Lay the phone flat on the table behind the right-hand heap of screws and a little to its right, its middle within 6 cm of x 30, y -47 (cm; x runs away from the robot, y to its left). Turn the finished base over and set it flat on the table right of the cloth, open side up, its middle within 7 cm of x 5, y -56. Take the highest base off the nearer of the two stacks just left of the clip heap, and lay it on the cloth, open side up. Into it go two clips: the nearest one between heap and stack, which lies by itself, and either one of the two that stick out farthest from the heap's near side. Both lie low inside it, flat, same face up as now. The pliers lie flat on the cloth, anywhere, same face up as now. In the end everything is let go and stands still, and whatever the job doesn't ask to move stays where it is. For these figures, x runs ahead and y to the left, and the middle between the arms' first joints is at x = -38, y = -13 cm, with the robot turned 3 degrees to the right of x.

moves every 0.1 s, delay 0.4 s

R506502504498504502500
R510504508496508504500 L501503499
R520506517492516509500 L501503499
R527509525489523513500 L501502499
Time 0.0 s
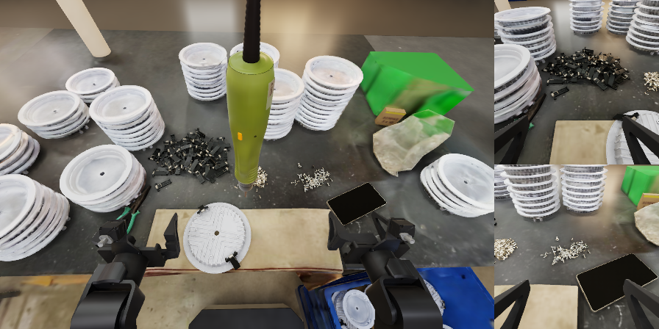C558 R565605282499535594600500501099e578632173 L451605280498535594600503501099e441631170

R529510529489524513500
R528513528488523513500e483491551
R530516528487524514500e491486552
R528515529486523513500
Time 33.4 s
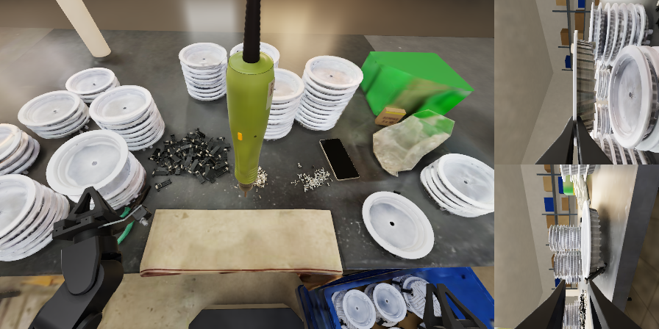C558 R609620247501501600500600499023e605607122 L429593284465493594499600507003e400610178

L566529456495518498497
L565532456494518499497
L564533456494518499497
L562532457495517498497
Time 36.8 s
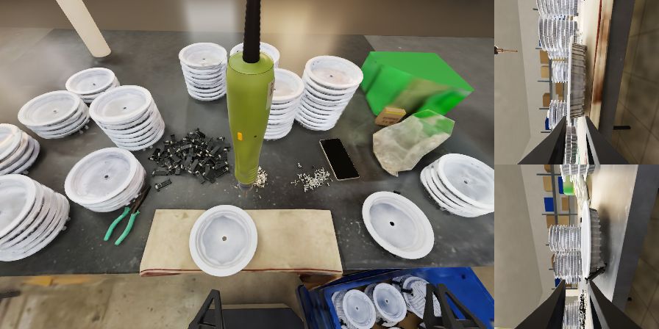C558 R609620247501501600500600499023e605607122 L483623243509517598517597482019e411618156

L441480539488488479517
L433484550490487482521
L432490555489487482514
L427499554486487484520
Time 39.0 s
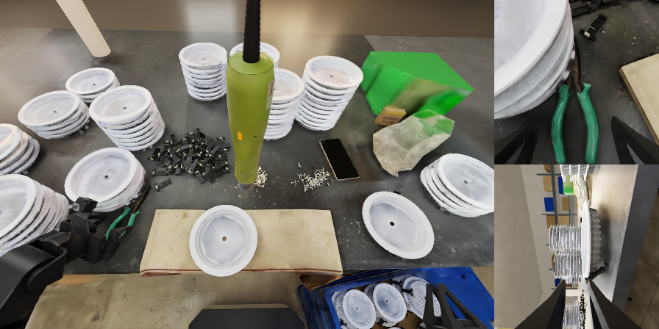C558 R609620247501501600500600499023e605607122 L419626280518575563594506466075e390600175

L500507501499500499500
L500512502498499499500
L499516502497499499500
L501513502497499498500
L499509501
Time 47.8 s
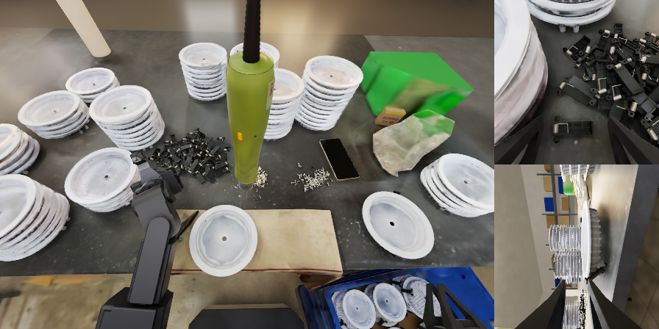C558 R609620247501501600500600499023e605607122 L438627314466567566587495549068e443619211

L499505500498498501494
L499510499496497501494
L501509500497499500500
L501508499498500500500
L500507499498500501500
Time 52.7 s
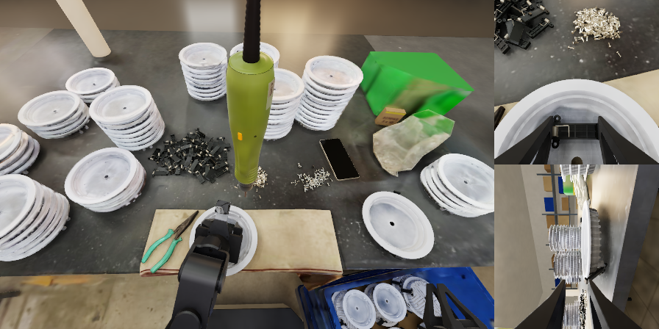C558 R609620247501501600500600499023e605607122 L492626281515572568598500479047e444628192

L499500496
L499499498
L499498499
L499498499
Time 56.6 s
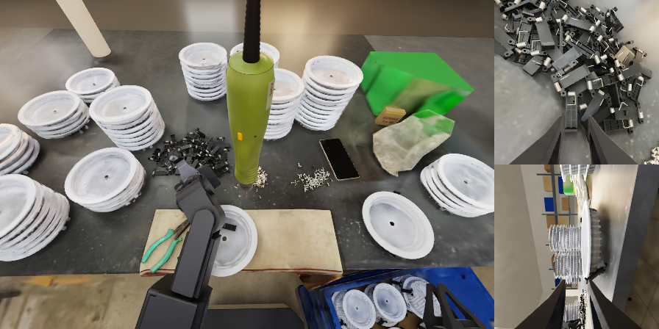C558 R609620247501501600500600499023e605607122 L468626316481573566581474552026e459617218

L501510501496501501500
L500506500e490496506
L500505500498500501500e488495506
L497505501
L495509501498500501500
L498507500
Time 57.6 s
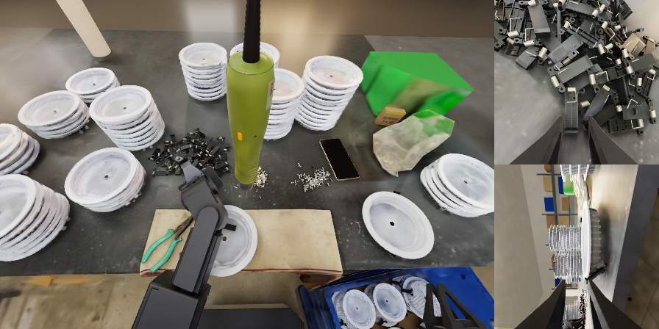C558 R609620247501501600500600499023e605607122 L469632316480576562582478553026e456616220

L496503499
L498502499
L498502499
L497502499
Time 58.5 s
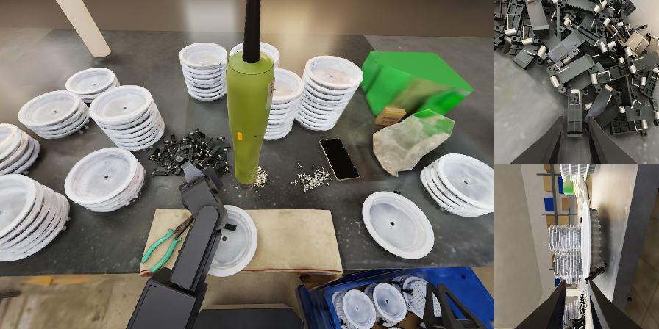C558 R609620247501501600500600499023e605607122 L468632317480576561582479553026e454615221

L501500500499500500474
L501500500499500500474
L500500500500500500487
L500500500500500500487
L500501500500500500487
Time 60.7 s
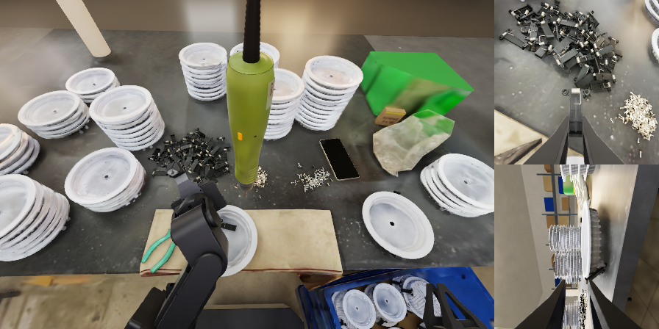C558 R609620247501501600500600499023e605607122 L478612291484569571590481539014e453622208

L515509455495503501490
L502519474493501504490
L504528487491500502490
L498522498494499503490
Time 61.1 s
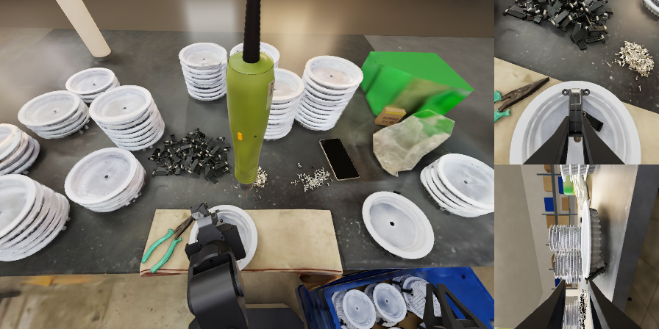C558 R609620247501501600500600499023e605607122 L489615270485572567595492529014e465630190

L498518499495499502490
L497508499
L498504499
L498502499499499500514
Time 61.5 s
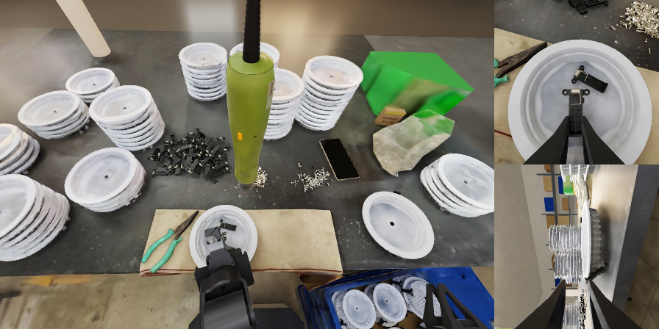C558 R609620247501501600500600499023e605607122 L490623265483577561596498529014e470632181

L498502498499499500514
L497501499500499500512e504500495
L497500499
L499500497
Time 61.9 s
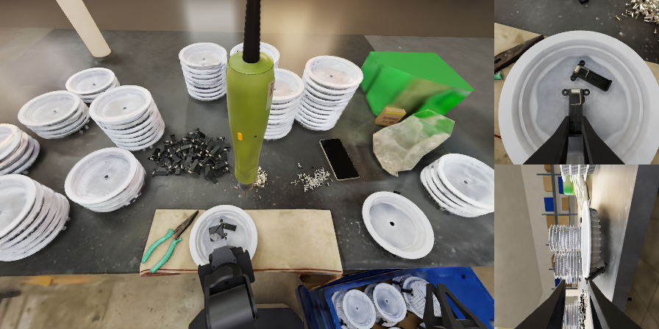C558 R609620247501501600500600499023e605607122 L490625265482578560596500529014e470632181

L501499499
hold
hold
hold
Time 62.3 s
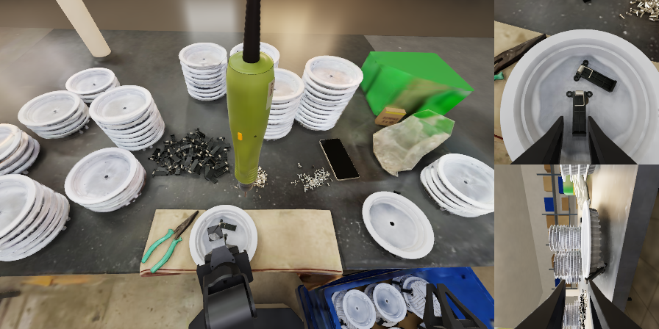C558 R609620247501501600500600499023e605607122 L490625265481578559596501529025e470632180

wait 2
L500491500503500498500
L500483500505500497500
L498473496508504496506
L496468492509508497506
L487469481510518500518
L479474473510526504515
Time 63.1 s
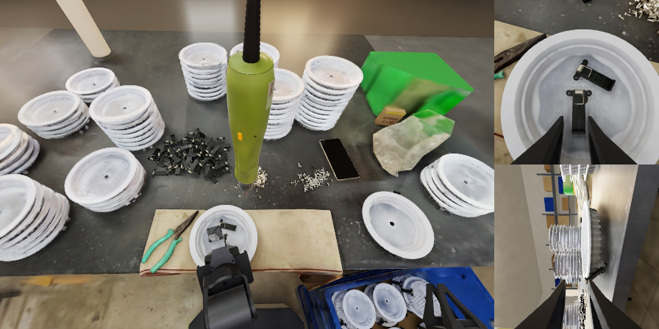C558 R609620247501501600500600499023e605607122 L489622265483577562596497529027e469632179

L472477470510522507519e434499478
L479476474509520504512e446495480
L489482482506514500510
L484487491506507504505
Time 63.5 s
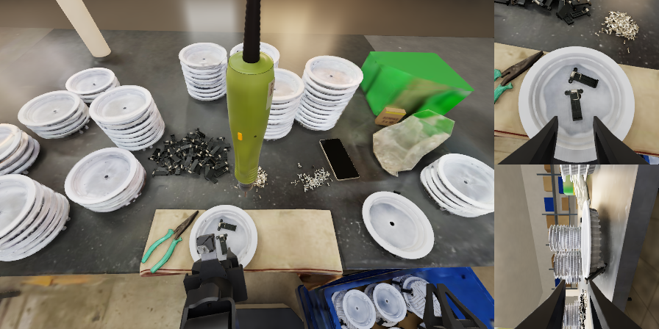C558 R609620247501501600500600499023e605607122 L485612257501570572600497502047e457632176

L492495496502503502500
L497498498
hold
hold
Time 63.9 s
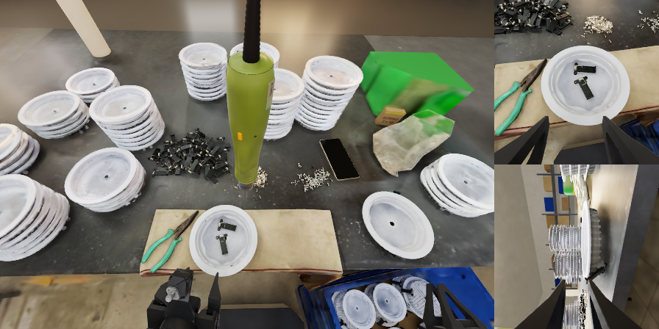C558 R609620247501501600500600499023e605607122 L481607251512564576599500484058e442631171

hold
hold
hold
hold
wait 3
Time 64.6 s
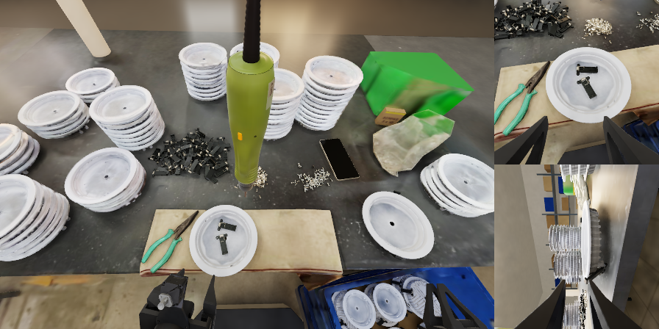C558 R609620247501501600500600499023e605607122 L481606251512564576599501483058e439631171

hold
hold
hold
hold
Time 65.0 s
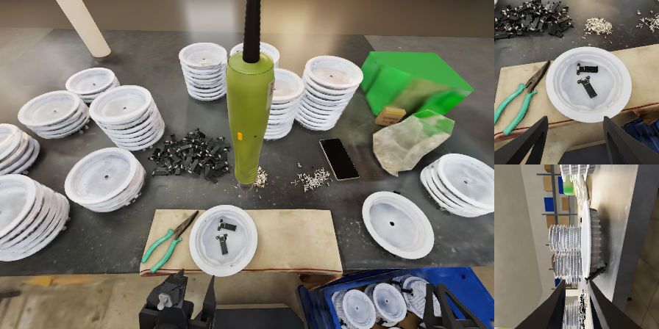C558 R609620247501501600500600499023e605607122 L481606251512564576599501483058e439631171

done
